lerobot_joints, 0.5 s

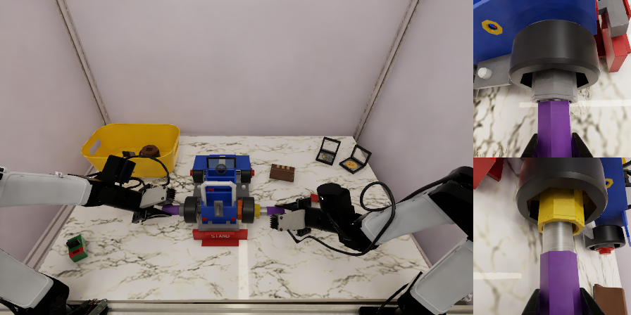R joints 38 91 23 40 -15 -66, 277 -137 57, 53 72 -46, 65 1 76, 29. L joints -19 86 38 -9 38 65, 278 206 59, 23 -70 -67, -96 -4 -29, 28. Camera -161 -1 647, 76 0 -65, 0 -100 1
{"right_j1.pos": 37.8, "right_j2.pos": 91.5, "right_j3.pos": 23.0, "right_j4.pos": 40.1, "right_j5.pos": -14.7, "right_j6.pos": -66.4, "right_grip.pos": 31, "left_j1.pos": -18.7, "left_j2.pos": 86.3, "left_j3.pos": 38.2, "left_j4.pos": -9.0, "left_j5.pos": 37.6, "left_j6.pos": 65.5, "left_grip.pos": 30}

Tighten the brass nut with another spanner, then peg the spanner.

{"right_j1.pos": 39.3, "right_j2.pos": 92.0, "right_j3.pos": 25.0, "right_j4.pos": 38.8, "right_j5.pos": -13.2, "right_j6.pos": -65.3, "right_grip.pos": 0, "left_j1.pos": -18.7, "left_j2.pos": 86.3, "left_j3.pos": 38.2, "left_j4.pos": -9.0, "left_j5.pos": 37.6, "left_j6.pos": 65.5, "left_grip.pos": 0}
